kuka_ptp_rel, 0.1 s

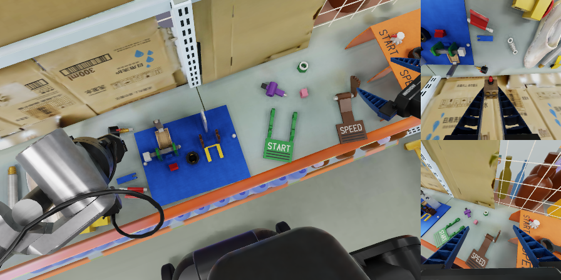R joints 16 -50 -58 -123 88 -80 67, 338 -418 167, 75 30 -59, 37 -93 0, 101. L joints -117 78 -90 -123 -87 -76 15, 392 198 156, 33 8 -94, -7 100 6, 26. Camera 205 11 846, 18 -6 -98, -33 -94 0

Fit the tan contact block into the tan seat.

L: PTP_REL {A1 -0.56, A2 -2.68, A3 0.79, A4 -2.15, A5 -2.02, A6 -0.58, A7 -4.90}
L: GRIP(0.0)
